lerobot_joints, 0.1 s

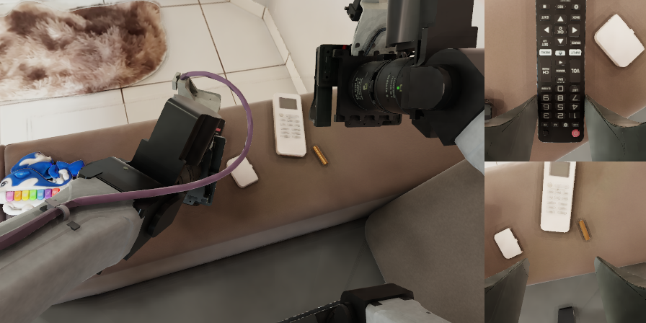R joints -8 68 60 -43 2 2, 292 -275 183, 61 -12 -78, -19 -98 0, 68. L joints -46 98 55 -7 -6 -15, 291 -60 59, 52 -39 -76, -51 -85 9, 46. Camera 68 5 578, 39 -26 -88, -30 -94 15
{"right_j1.pos": -8.1, "right_j2.pos": 67.6, "right_j3.pos": 59.7, "right_j4.pos": -43.3, "right_j5.pos": 1.7, "right_j6.pos": 2.0, "right_grip.pos": 78, "left_j1.pos": -46.1, "left_j2.pos": 97.9, "left_j3.pos": 55.4, "left_j4.pos": -6.9, "left_j5.pos": -6.0, "left_j6.pos": -14.8, "left_grip.pos": 53}

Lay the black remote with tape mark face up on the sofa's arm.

{"right_j1.pos": -8.4, "right_j2.pos": 67.5, "right_j3.pos": 61.5, "right_j4.pos": -44.3, "right_j5.pos": 2.5, "right_j6.pos": 2.9, "right_grip.pos": 78, "left_j1.pos": -47.0, "left_j2.pos": 97.8, "left_j3.pos": 51.8, "left_j4.pos": -1.3, "left_j5.pos": -11.5, "left_j6.pos": -13.2, "left_grip.pos": 34}
